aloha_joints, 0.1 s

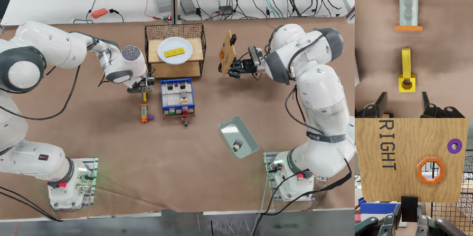R joints 39 48 -41 -120 107 65 -156, 500 -237 137, -3 100 0, 100 3 0, 26. L joints -8 23 -28 -129 40 154 108, 454 188 61, 17 1 -99, -6 100 0, 52. Camera -185 17 1055, 40 -1 -91, -4 -100 -1
[-0.141, 0.408, -0.491, -2.246, 0.694, 2.682, 1.879, 0.62, 0.683, 0.838, -0.708, -2.088, 1.861, 1.130, -2.716, 0.32]

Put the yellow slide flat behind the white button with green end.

[-0.141, 0.405, -0.489, -2.251, 0.697, 2.685, 1.876, 0.62, 0.683, 0.838, -0.708, -2.088, 1.861, 1.130, -2.716, 0.00]
